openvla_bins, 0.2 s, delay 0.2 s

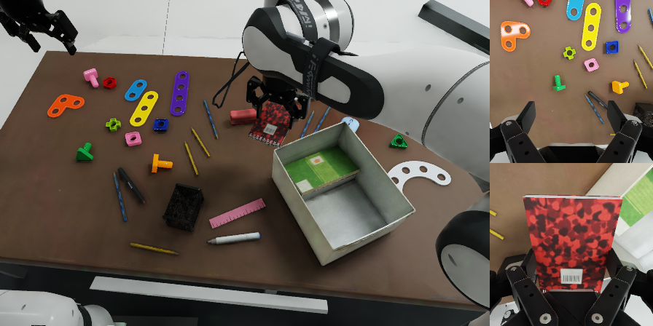R 73 -100 782, -2 65 76, 91 33 -26, 80. L -440 -260 754, 3 48 88, 99 12 -10, 87. Camera 847, -2 -51 -86

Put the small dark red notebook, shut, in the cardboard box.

133 130 127 128 131 132 116 128 128 128 128 128 128 254
